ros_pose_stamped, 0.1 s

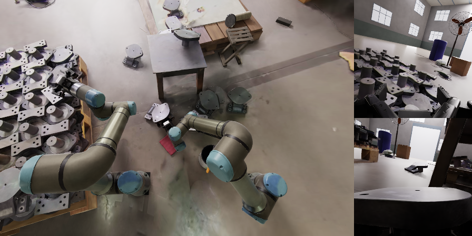R 485 257 47, 87 47 -16, 49 -85 18, 50. L 490 769 444, 48 87 -11, 87 -45 20, 88. Camera -25 115 1107, 41 2 -91, 2 -100 -2
right_pose: {position: {x: 0.4847, y: 0.2573, z: 0.0473}, orientation: {x: -0.718, y: -0.255, z: -0.640, w: 0.100}}
right_gripper: {position: 0.0505}
left_pose: {position: {x: 0.4901, y: 0.7694, z: 0.4436}, orientation: {x: -0.600, y: -0.443, z: -0.605, w: 0.279}}
left_gripper: {position: 0.0876}

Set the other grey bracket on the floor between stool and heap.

right_pose: {position: {x: 0.4856, y: 0.2583, z: 0.0563}, orientation: {x: -0.716, y: -0.253, z: -0.643, w: 0.102}}
right_gripper: {position: 0.0106}
left_pose: {position: {x: 0.4901, y: 0.7695, z: 0.4435}, orientation: {x: -0.600, y: -0.443, z: -0.605, w: 0.279}}
